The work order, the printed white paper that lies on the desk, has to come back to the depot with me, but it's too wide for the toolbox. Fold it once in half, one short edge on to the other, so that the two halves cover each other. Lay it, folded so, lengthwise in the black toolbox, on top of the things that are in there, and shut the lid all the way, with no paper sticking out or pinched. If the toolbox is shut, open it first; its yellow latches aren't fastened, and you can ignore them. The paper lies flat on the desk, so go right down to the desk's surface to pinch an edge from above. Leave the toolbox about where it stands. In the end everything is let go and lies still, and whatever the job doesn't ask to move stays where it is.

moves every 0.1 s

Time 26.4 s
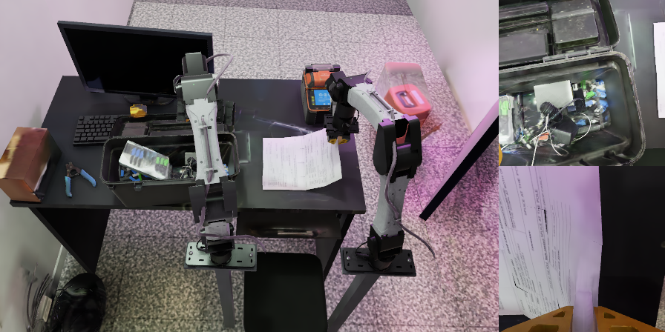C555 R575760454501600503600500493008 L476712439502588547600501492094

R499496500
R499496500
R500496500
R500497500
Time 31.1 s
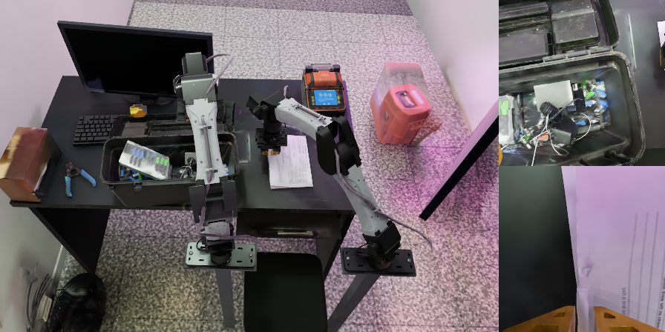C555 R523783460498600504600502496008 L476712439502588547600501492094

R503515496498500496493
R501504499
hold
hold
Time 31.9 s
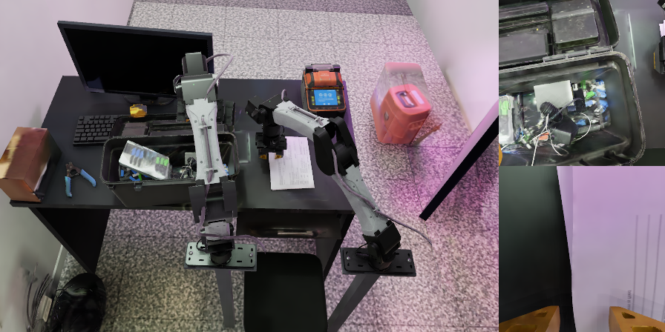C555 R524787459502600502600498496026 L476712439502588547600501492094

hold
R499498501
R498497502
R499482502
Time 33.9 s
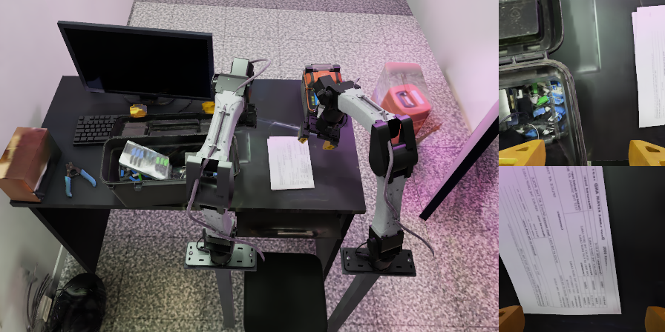C555 R558763455477597505596524484065 L498731448503594534600499495045

R523479493504498512500 L518524508494495502500
R525480490503498513500 L521525510495495502500
R533478489503499514500 L527531512493495502500
R523480491503498512500 L518524508494495501500
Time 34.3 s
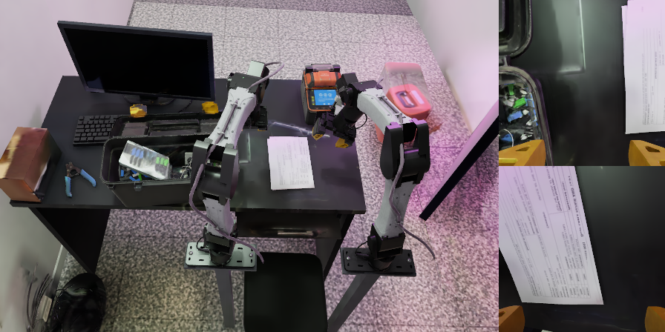C555 R567759454469595507593532482065 L505738450502596529600499497045

R522480489503497512500 L518524508495495501500
R525480487503497513500 L521524511496495501500
R533478486503499514500 L527530512494496501500
R521480489504498512500 L524536511495496501500
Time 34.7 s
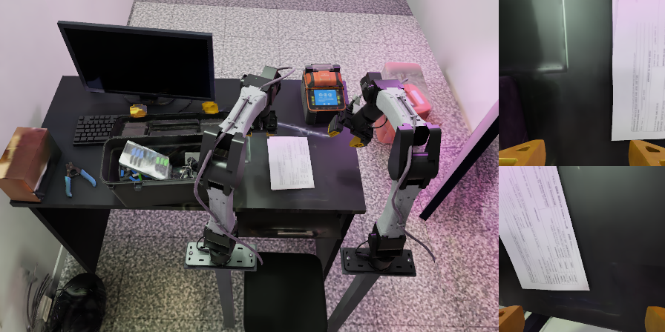C555 R577755453461592508589540479065 L512747452501598521600499500045

R506485491505496509500 L521535512498496501500
R496490492504496507500 L516533507498497501500
R496491492503497506500 L510542501496498502500
R497492492503498505500 L505547499496498502500
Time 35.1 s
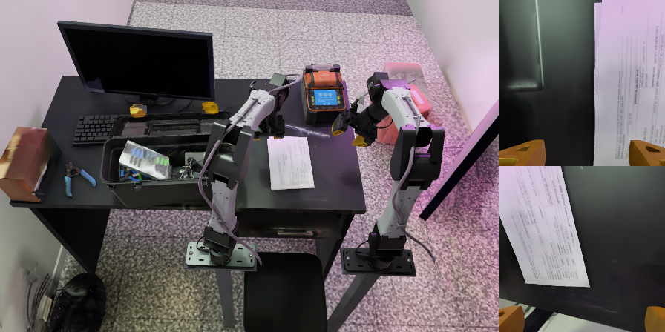C555 R579753452457590509588544481065 L518759457502598521600498503045

R498492493503498504500 L503547497497499503500
R499493495503498503500 L502535495497499503500
R499496498 L501529494497500503500
L500526497
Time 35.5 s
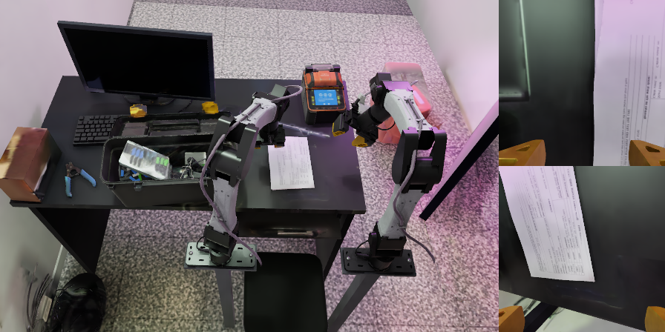C555 R578751450454588510587547484065 L519769457501598520600498504045

L499527497
L499526495498500503500
L499522495498500503500
L499518495498500502500
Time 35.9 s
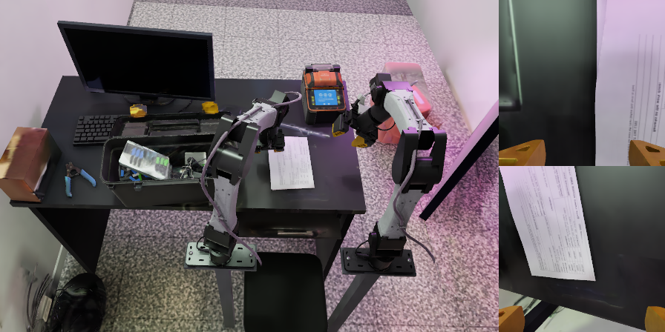C555 R578751450454588510587548484065 L519774457501598520600498504045

L499517496
L499517496498500502500
L499517496498500503500
L499517496498500503500
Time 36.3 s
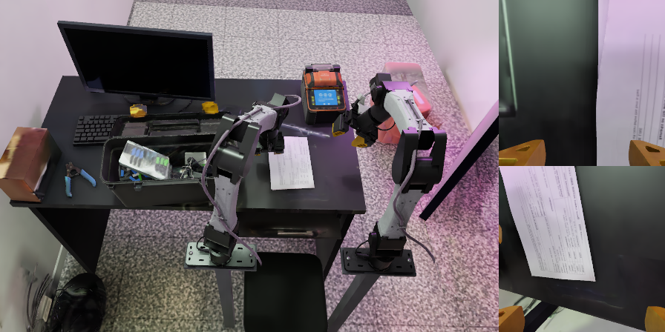C555 R578751450454588510587548484065 L519777457501598520600498504045

L499514496
L499511496
L499509496
L499508496
L499508496
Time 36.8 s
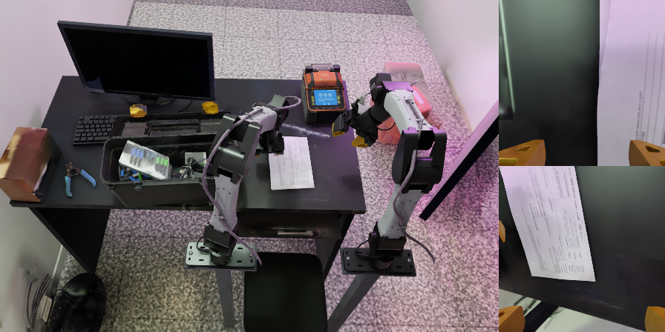C555 R578751450454588510587548484065 L519778457501598520600498504045

L499508496
L499507497
L499504499
hold
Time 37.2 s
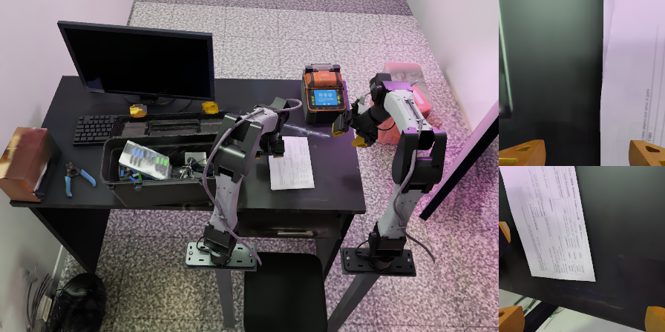C555 R578751450454588510587548484065 L519780456499598519600500504045

hold
hold
hold
L502503500
L503505500
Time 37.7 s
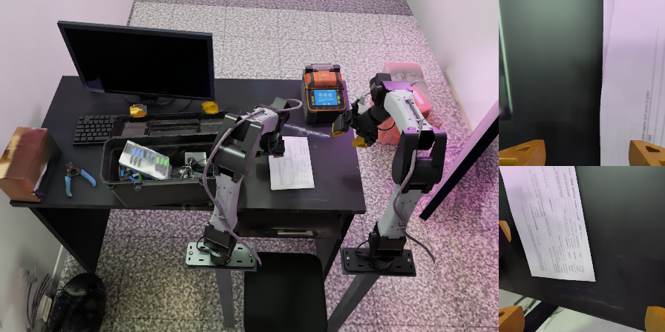C555 R578751450454588510587548484065 L519781456499598519600500504045

L503506500
L502507499
L502508500
L502507499
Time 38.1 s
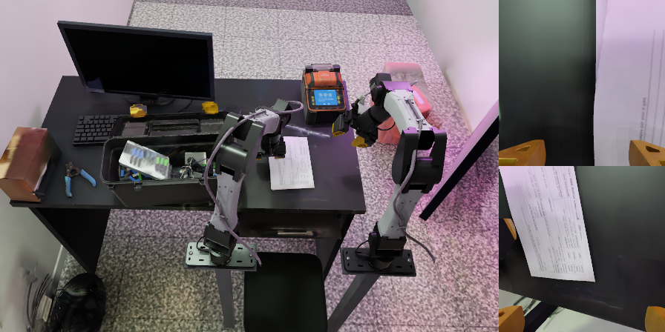C555 R578751450454588510587547484065 L521783456499598519600500503045

L502507499
L502507499
L502506499
L500507499
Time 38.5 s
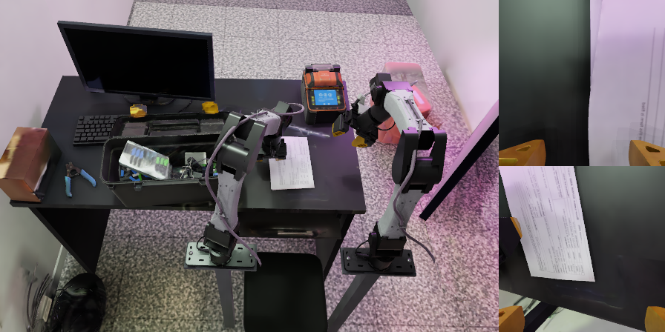C555 R578751450454588510587547484065 L521785456499598519600500503045

L500508499
L499507499
L499507498
L499507499
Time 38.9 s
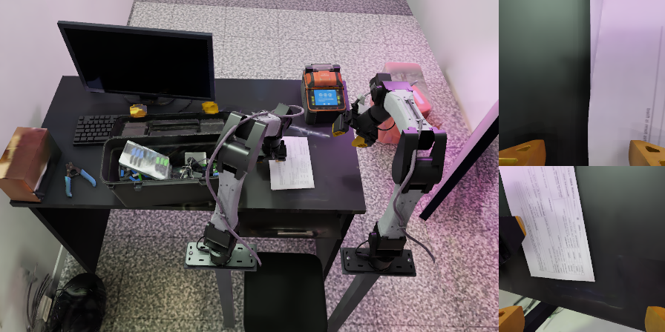C555 R578751450454588510587547484065 L521787456499598519600500504045

L499506499
L499509498
L499511498
L500500500500500500500
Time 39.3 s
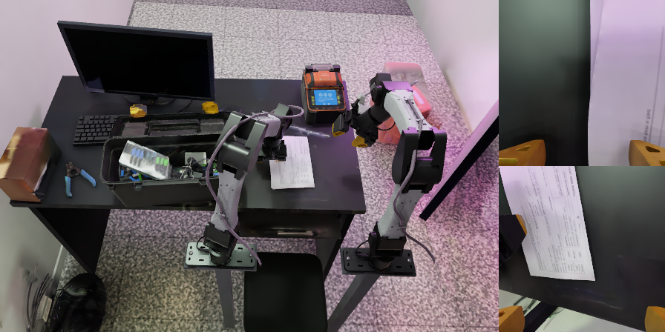C555 R578751450454588510587547484065 L522787457500598521600500504045

L500500500
hold
hold
L500500500500500500460
L500501500500500500460
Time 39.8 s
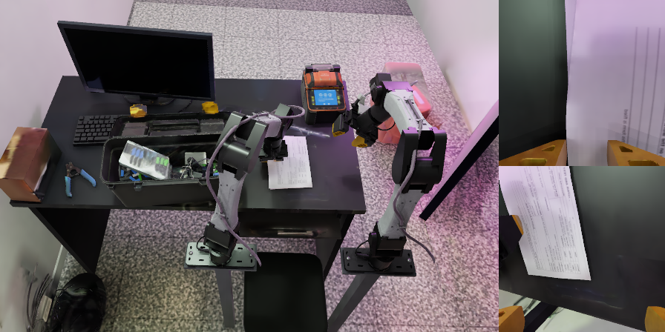C555 R578751450454588510587547484065 L523787457501598521600499503021

L497501500499500501479
L497501499499499501491
L497501500499500500492
L498501501500500500492
hold
hold
L500502499
L500502500
L500500500
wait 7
L501479500501498495492
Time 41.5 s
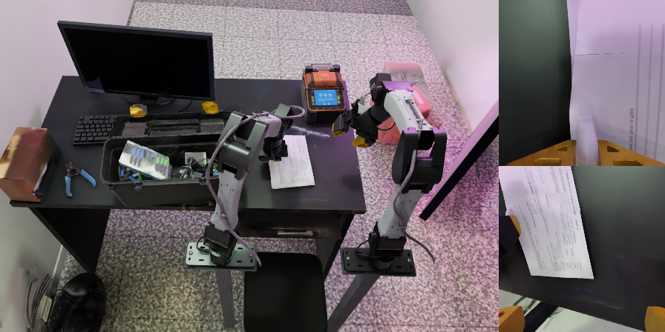C555 R578751450454588510587547484065 L522787457500598521600499503009

L502459499501495490492
L504440500502493485492
L510424507506491480492
L513418511510489477492
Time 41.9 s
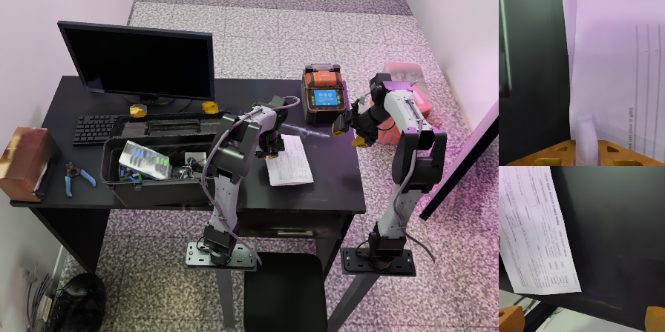C555 R578751450454588510587547484065 L520776454504599515599494510009

L511420507510488477492
L505427501510485479492
L503431498510483480492
L500432496510481480492
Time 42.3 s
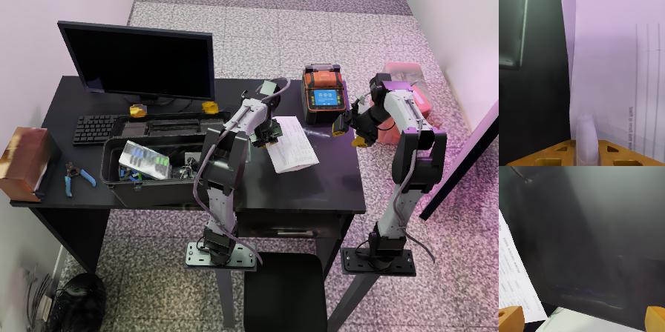C555 R578751450454588510587547484065 L519758453516596522595479524009

L499432496510481480492
L498432495510480480492
L498432494510481480492
L501448497509486484492
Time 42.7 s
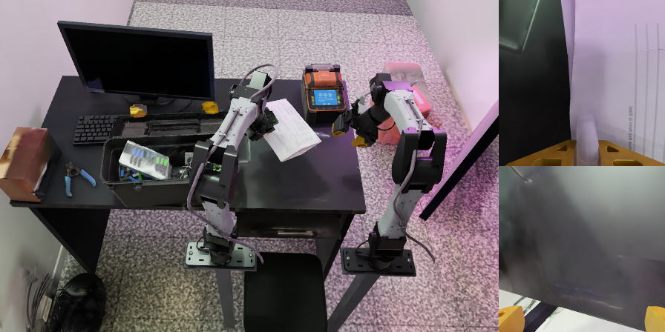C555 R578751450454588510587547484065 L516743451523592532585465540009

L504463500507492488492
L506476500505497492492
L505480500505498493492
L505480501505499494492
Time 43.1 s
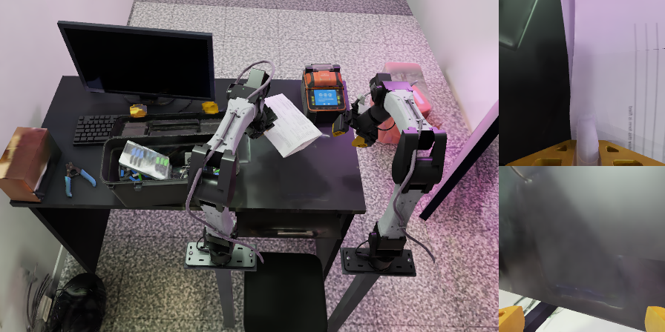C555 R578751450454588510587547484065 L516741450525591534581462544009

L505480501505499494492
L504481501505500495492
L503486500504500496492
L502492500502500498492
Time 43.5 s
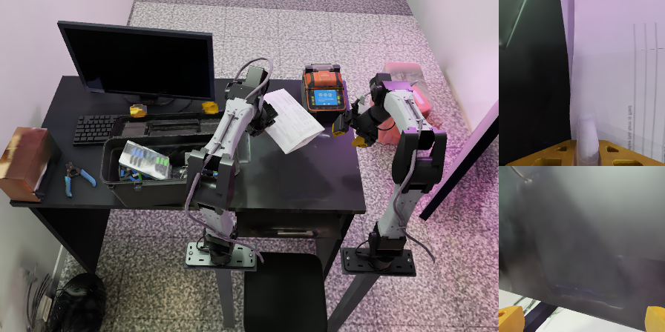C555 R578751450454588510587547484065 L517736450529588537579456543009

L501498501
hold
hold
hold
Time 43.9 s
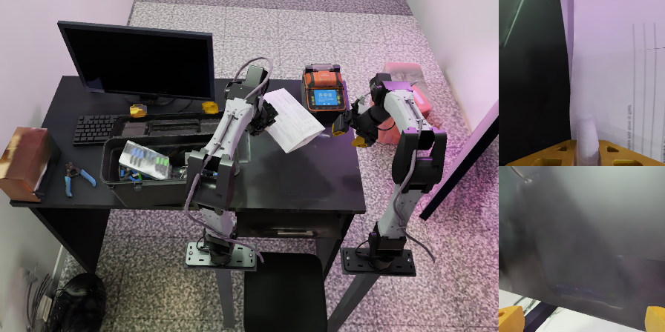C555 R578751450454588510587547484065 L517735450529588538579455543009

hold
hold
hold
hold
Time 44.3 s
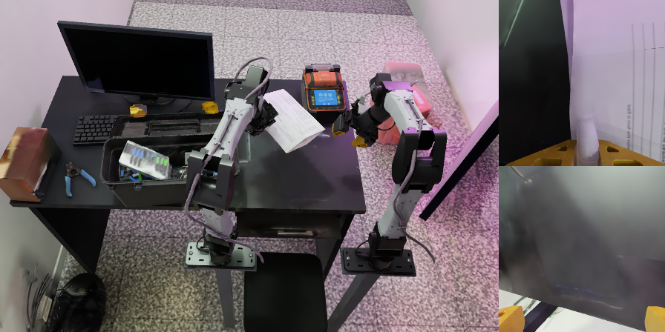C555 R578751450454588510587547484065 L517735450529588538579455543009

hold
hold
hold
hold
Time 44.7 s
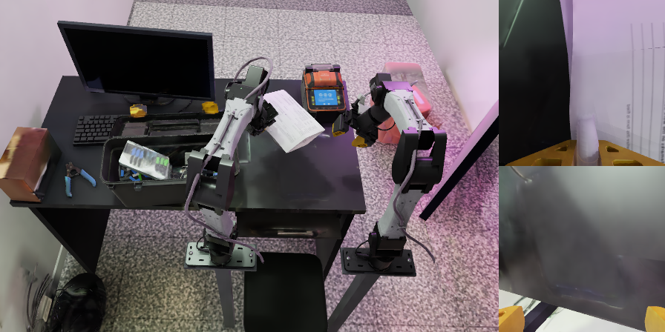C555 R578751450454588510587547484065 L517735450529588538579455543009

hold
hold
hold
hold
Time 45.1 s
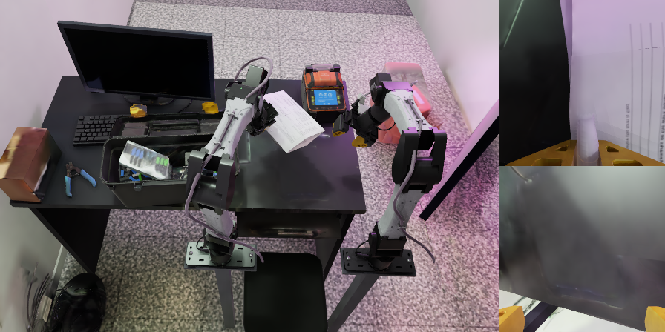C555 R578751450454588510587547484065 L517736451529588538579456543009

hold
hold
hold
hold
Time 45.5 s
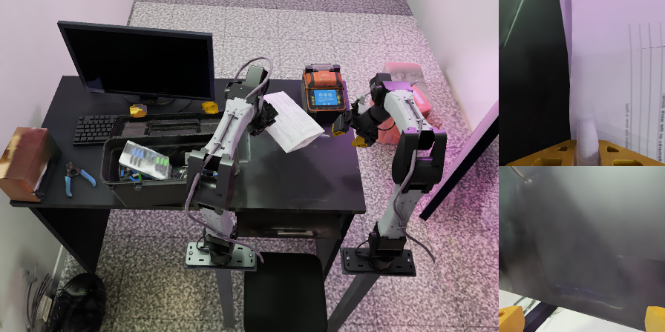C555 R578751450454588510587547484065 L517736451529588538579456543009

hold
hold
hold
hold
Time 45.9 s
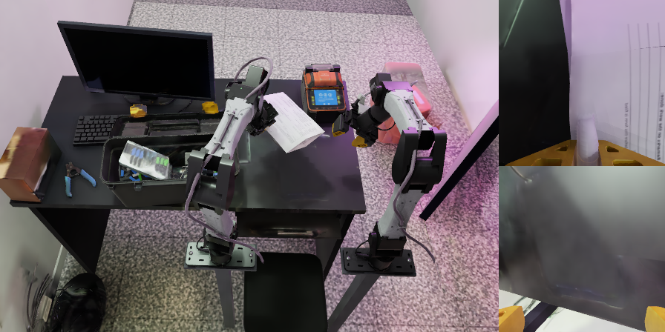C555 R578751450454588510587547484065 L517736451529588538579456543009

hold
hold
hold
hold
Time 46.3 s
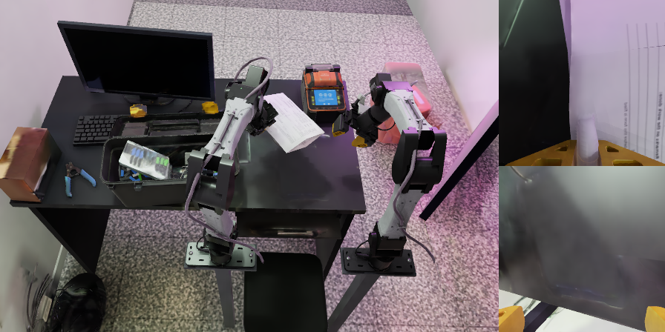C555 R578751450454588510587547484065 L517736451529588538579456543009

hold
hold
hold
hold
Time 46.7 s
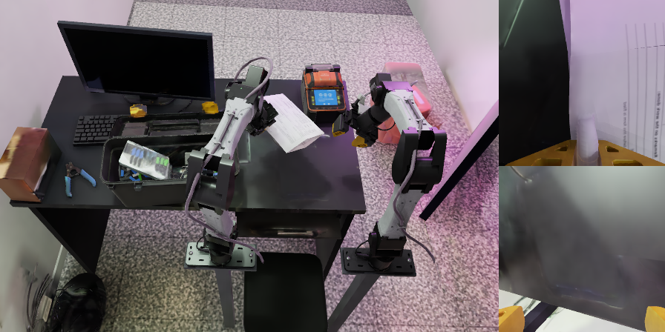C555 R578751450454588510587547484065 L517736451529588538579456543009

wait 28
L486500493500493500492
L472499487500486501492
L472499485500485501492
L467501480499482501492
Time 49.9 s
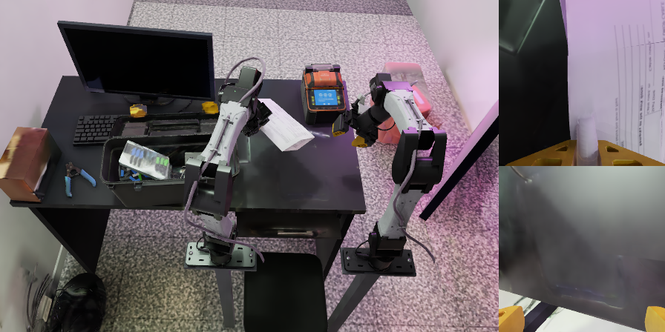C555 R578751450454588510587547484065 L511733449526587543574454548009

L463506476497479502492
L467509478496481502492
L466507479497480502492
L462508477497478502492
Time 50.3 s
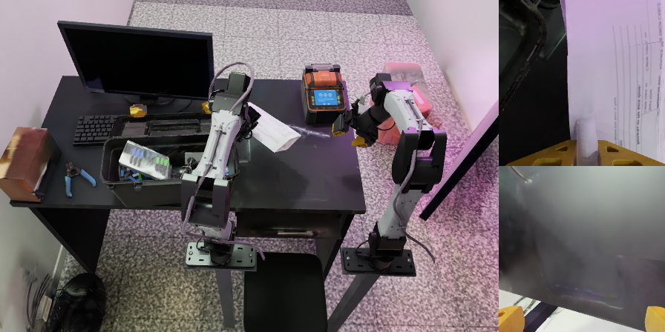C555 R578751450454588510587547484066 L501732444516587547565455561009

L467509479497480501492
R485497500500500504500 L469508480497481501492
R470493499500500508500 L469509479497481501492
R461491498500500511500 L467510478496481502492
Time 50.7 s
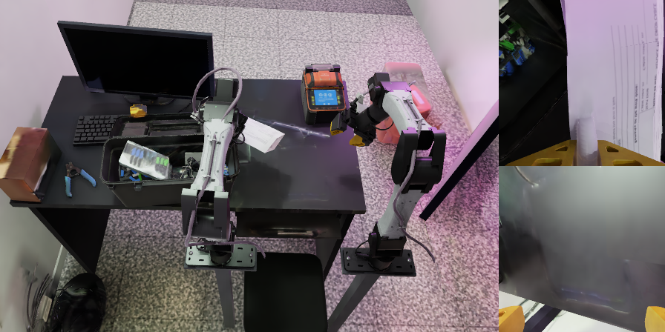C555 R575751451452587512585550485065 L491732440507587549553455572009

R453489495499499514500 L468508478497481502492
R451488495499499515500 L468509479497481502492
R449487494499499516500 L468510478497481501492
R461490493498499513500 L477510482496485501492
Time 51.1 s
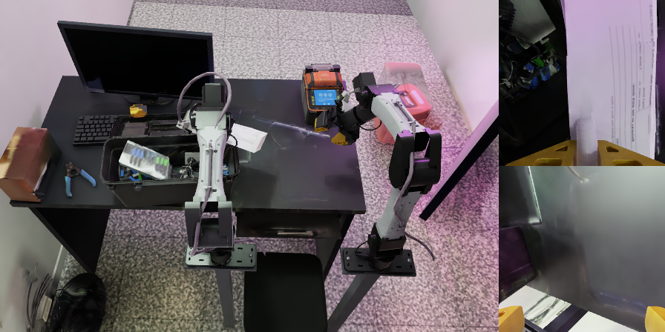C555 R563749452442581514580559487065 L482731436498587550541455580009

R462490492497499513500 L477510482496486501492
R459489494498499513500 L475510481496484501492
R451488492498499515500 L470509478497482501492
R462490490497499512500 L479509481497486501492
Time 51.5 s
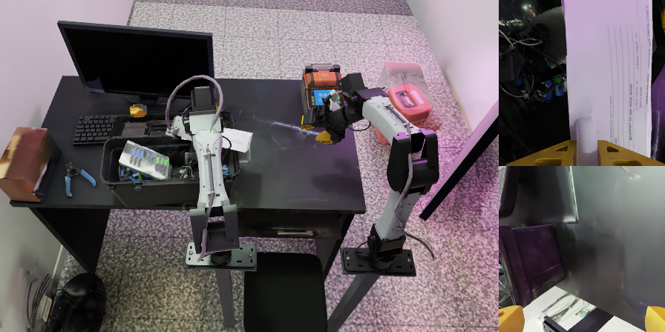C555 R549746452432572515571569489065 L473731432489587548528456585009

R463490490495499512500 L480511482497486501492
R460489492496499512500 L478513481496485500492
R452488491497498514500 L474513479496482500492
R464493489495498511500 L481512482496487500492
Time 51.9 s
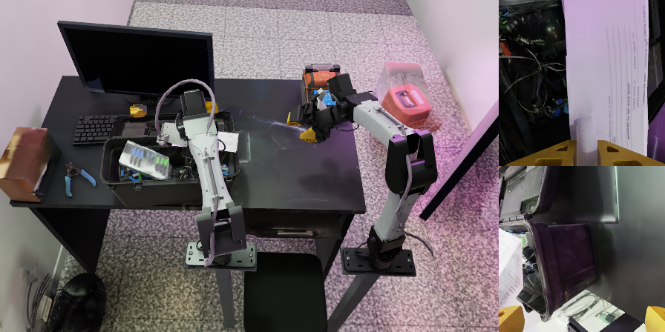C555 R537743453424563516563578491066 L466731429482587546516456588009

R465493489494499511500 L485516484497489500492
R462492491496499512500 L486520485496489500492
R456491490496498512500 L485521485497489500492
R466496488494498509500 L489517488497491500492
